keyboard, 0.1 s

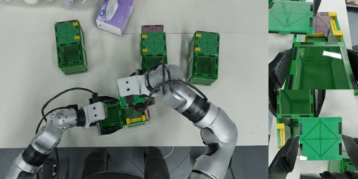R -6 745 168, -51 86 -5, -19 -5 98, 70. L -52 784 114, 86 48 17, 19 0 -98, 81. Camera 860, 0 97 24, 100 0 0

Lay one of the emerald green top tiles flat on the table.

R> d18 r2 e1 x11 L> x15
